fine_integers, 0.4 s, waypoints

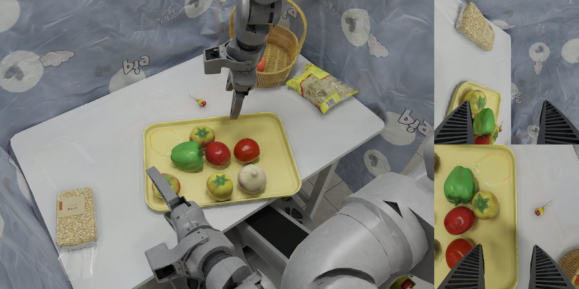R 538 -69 133, 20 0 -98, 87 -47 17, 86. L 361 248 185, 93 -3 -38, 38 0 93, 119. Camera -46 379 906, 50 -34 -80, -56 -83 0
53790,-6930,13259,25961,15646,2583,8646,36093,24828,18520,14997,14671,9816,11907

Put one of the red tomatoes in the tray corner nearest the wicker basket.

47873,-208,11374,29986,9712,2570,8615,36093,24828,18520,14997,14671,9816,11902
